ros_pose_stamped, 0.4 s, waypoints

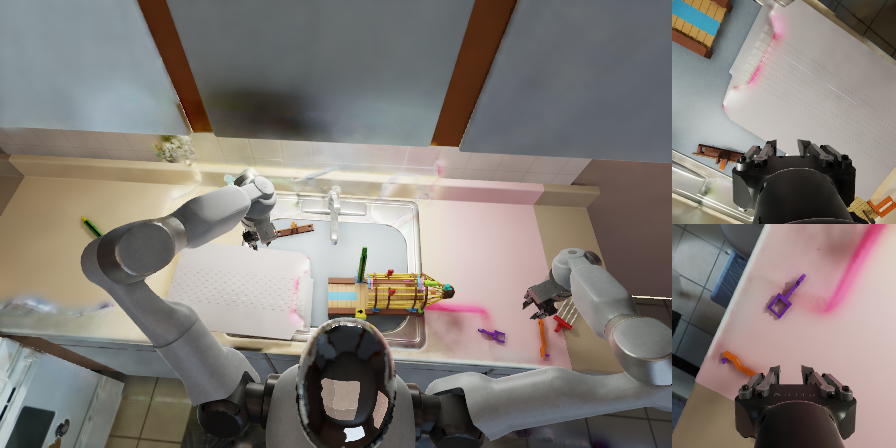R 337 -562 64, -3 -2 -100, 89 45 -3, 31. L 457 267 162, 7 9 -99, -52 85 4, 31. Camera -95 11 1228, 52 3 -85, 6 -100 1
right_pose: {position: {x: 0.3366, y: -0.5620, z: 0.0641}, orientation: {x: -0.524, y: -0.851, z: 0.016, w: 0.005}}
right_gripper: {position: 0.0306}
left_pose: {position: {x: 0.4570, y: 0.2667, z: 0.1625}, orientation: {x: -0.271, y: 0.961, z: 0.035, w: 0.044}}
left_gripper: {position: 0.0313}

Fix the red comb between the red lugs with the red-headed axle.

right_pose: {position: {x: 0.3250, y: -0.5965, z: 0.0683}, orientation: {x: -0.463, y: -0.886, z: 0.018, w: -0.016}}
right_gripper: {position: 0.0310}
left_pose: {position: {x: 0.4643, y: 0.3206, z: 0.1526}, orientation: {x: -0.259, y: 0.963, z: 0.036, w: 0.062}}
left_gripper: {position: 0.0305}
